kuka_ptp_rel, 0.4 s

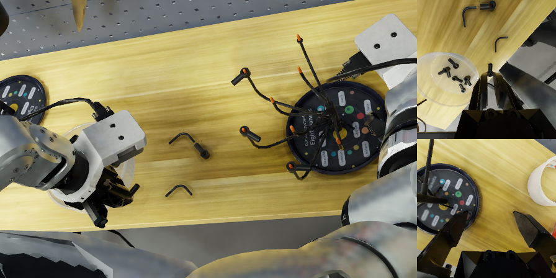R joints -44 -19 17 56 -3 24 28, 332 -162 16, 42 24 -87, 59 -80 7, 82. L joints -26 49 -39 -10 -28 71 -17, 193 164 45, 9 -11 -99, -71 -70 1, 10. Camera -15 -215 697, 37 37 -85, 15 -93 -33

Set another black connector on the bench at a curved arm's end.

R: PTP_REL {A1 -0.05, A2 0.11, A3 0.01, A4 0.07, A5 0.00, A6 0.04, A7 -0.10}
L: PTP_REL {A1 0.34, A2 -1.65, A3 0.28, A4 2.47, A5 0.25, A6 -0.70, A7 0.97}
L: GRIP(3.2)
